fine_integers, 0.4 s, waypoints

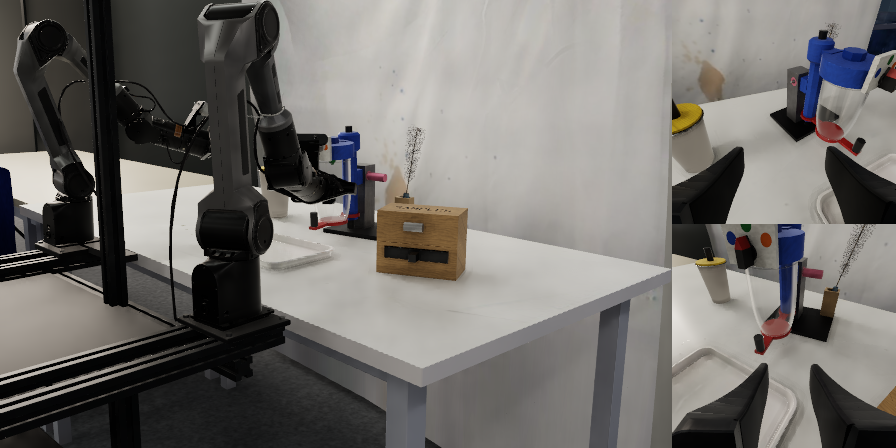R 326 -102 137, 78 54 -33, 57 -82 0, 34. L 340 203 187, 88 -35 -31, -37 -93 -1, 70. Camera -523 -1103 349, 65 73 -20, 75 -66 0
32633,-10154,13729,-22070,-6885,-15738,3367,33993,20337,18690,23383,-4588,17005,6981

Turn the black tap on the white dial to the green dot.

done
